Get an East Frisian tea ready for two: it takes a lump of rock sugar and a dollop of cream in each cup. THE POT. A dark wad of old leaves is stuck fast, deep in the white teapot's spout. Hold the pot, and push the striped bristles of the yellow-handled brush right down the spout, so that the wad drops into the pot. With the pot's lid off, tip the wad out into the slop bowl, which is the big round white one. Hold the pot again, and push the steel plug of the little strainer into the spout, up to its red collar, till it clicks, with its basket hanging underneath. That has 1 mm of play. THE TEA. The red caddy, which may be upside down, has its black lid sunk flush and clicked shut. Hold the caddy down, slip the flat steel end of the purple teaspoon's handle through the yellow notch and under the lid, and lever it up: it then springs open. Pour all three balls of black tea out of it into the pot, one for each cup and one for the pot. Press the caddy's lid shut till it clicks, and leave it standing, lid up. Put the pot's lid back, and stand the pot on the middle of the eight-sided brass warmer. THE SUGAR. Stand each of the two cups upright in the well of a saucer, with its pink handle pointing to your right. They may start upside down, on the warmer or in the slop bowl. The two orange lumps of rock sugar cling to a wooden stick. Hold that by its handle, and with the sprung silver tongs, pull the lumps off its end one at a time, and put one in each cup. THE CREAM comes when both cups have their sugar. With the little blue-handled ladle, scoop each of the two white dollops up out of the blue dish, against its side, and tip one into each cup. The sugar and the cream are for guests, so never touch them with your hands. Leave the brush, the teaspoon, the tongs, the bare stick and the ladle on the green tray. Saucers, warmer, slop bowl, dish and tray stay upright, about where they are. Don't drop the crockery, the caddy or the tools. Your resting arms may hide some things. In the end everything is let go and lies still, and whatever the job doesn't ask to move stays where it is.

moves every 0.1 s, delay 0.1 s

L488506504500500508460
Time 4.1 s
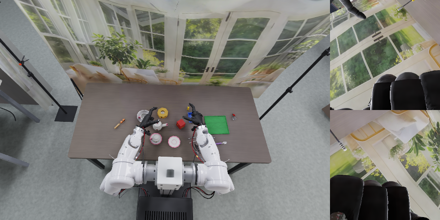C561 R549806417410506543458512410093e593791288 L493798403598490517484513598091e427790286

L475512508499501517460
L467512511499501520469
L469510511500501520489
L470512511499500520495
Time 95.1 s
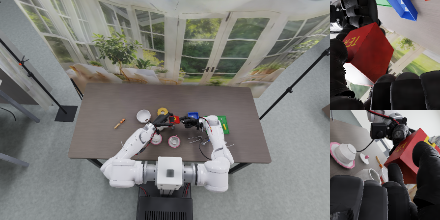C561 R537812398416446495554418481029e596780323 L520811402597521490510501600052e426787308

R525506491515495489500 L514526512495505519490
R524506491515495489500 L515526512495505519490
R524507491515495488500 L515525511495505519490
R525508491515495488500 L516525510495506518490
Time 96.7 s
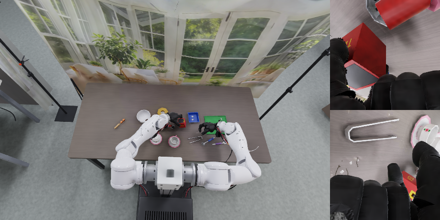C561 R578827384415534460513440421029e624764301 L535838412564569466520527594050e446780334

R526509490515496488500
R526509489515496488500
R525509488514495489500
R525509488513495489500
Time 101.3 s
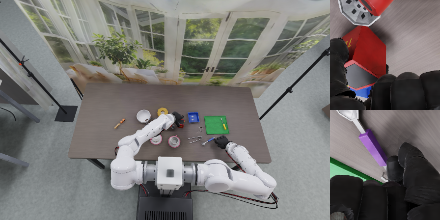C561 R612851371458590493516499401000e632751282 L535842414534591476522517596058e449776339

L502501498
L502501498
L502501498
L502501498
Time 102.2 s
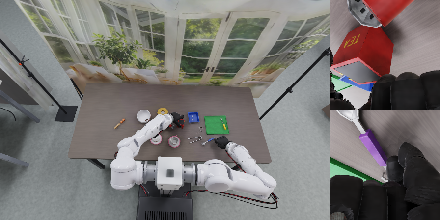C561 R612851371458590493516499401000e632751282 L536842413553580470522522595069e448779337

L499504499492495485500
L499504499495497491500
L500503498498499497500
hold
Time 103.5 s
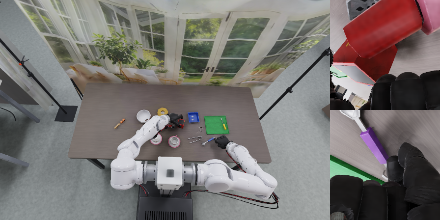C561 R612848371458590493515499401000e633749282 L536843413564569467521526594069e449780335

R503492503500514499528 L499500502500500501460
R501496502500516500518 L500499501500500500460
R502496503500516500500 L500499501501500500460
R502495503500516500500 L500500501501500500460
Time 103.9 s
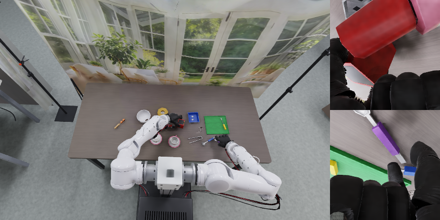C561 R614844373458591502494500400026e635743282 L536843413564569467521526594051e449780335

R502495504500516501500 L499500500
R502495504500516501500
R502495505500515500500
R499497503500510500500
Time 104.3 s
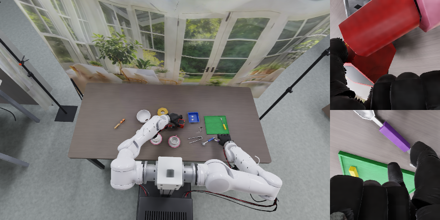C561 R617842375460591512470500404026e635743280 L536843413564569467521525594051e449780335

R498501502500506501500
R500505502500506501500
R501507503500507501500
R501506502500505500500
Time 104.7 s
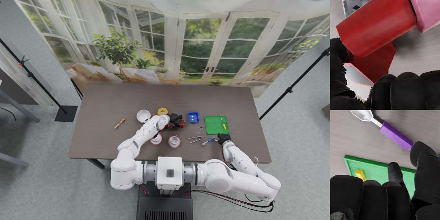C561 R617843376461591516460500408026e634746279 L536843413564569467521525594051e449780335

R500503501
hold
hold
hold
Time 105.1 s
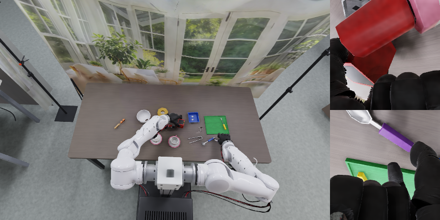C561 R617844376462591518457500410026e633748279 L535843413564569467521525594051e449780335

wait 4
R500505500
R500510500
R499511499
R499508500
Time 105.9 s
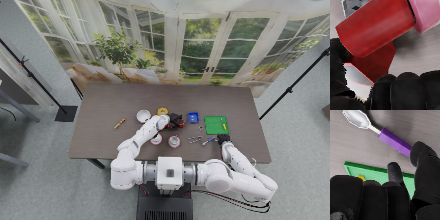C561 R617847376462591518457500410026e632751278 L535843413564569467521525594051e449780335

R499507500
R499507500
R499507500
R499504501
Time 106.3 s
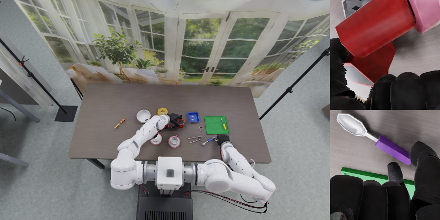C561 R617850376462591518457500410026e631753278 L535843413564569467521525594051e449780335

R499503500
R500503500
R500503500
R499502500
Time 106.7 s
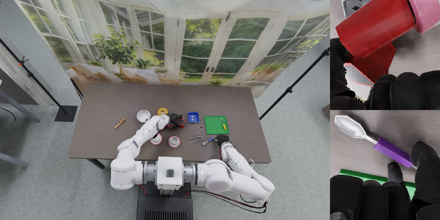C561 R617850376462591518457500409026e630754278 L535843413564569467521525594051e449780335

R499502499
R499502498
R499502498
R499502498
R499502498
R499502498
R499500498
R499497498
R499498499501500505500
R501498500502500509500
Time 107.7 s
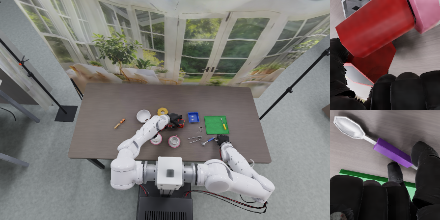C561 R616850376459590518458499409027e630754278 L535843413564569467521525594051e449780335

R504500499502501510500
R503500499503501510500
R502501500502501506500
R502503499
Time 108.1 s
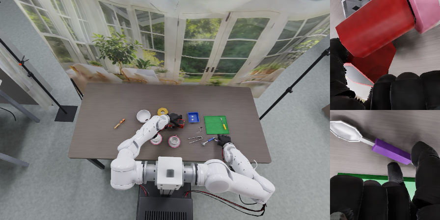C561 R617850376449583521457497410027e630754277 L535843413564569467521525594051e449780335

hold
hold
hold
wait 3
R500500500500499500473
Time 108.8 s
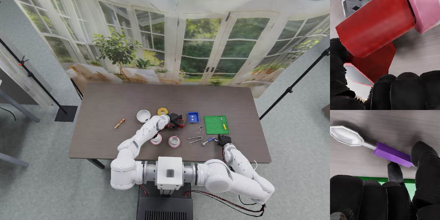C561 R617850376449583522457497410027e630755277 L535843413564569467521525594051e449780335

R500500501500499500473
hold
hold
hold
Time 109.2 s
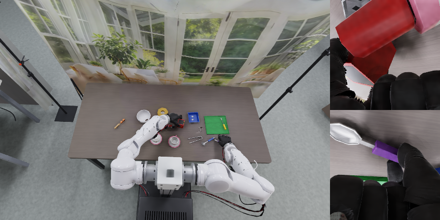C561 R617850376448583521457497410006e630754277 L535843413564569467521525594051e449780335

hold
R500494500
R500488500
R501484501
R501483500
R488487507500499499497
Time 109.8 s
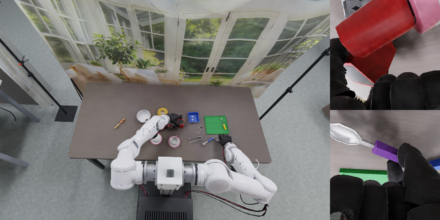C561 R617846376448583521457496410006e631751277 L535843413564569467521525594051e449780335

R475490515499497499497
R469491517500497500497
R469490519501497499497
R467491518500497499497
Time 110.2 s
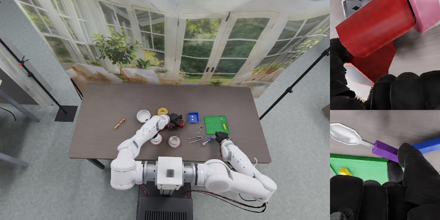C561 R609843381449584518460496408006e631752279 L535843413564569467521525594051e449780335

R468491519500497500497
R469490519500497499497
R468490519500497499497
R468490518500496500497
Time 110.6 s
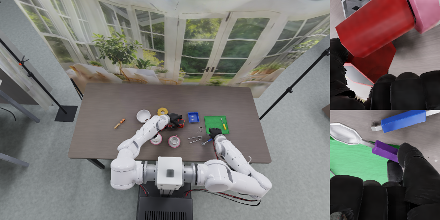C561 R597840387451586515464495407006e629759283 L535843413564569467521525594051e449780335

R469491518500496500497
R468491520500497499497
R469490519500497499497
R468490518501497500497
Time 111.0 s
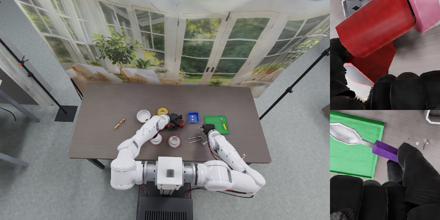C561 R585837394452587511469495405006e625765288 L535843413564569467521525594051e449780335

R468490519501497499497
R469491517500497499497
R470491518500497500497
R473492517500497500497
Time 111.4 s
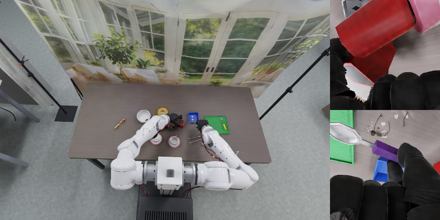C561 R573834401453588509473495404006e620771296 L535843413564569467521525594051e449780335

R476493515500497499497
R481494511
R483498508
R487501506
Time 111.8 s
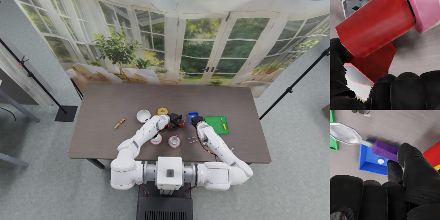C561 R564832406454588507476495403006e616774302 L535843413564569467521525594051e449780335

R489502504499499500497
R492501503
R492500503
R493501503
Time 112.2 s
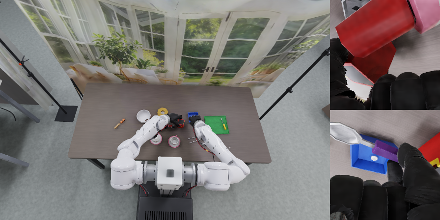C561 R560833407454589506477494403006e613776305 L535843413564569467521525594051e449780335

R493501503
R493501503
R496501502
hold
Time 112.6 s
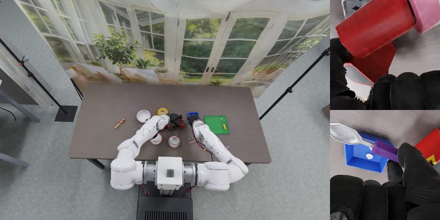C561 R557833409454588506478494403006e611777306 L535843413564569467521525594051e449780335

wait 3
R498502500
R496504500501500501497
R494505500
R495506499500500502497
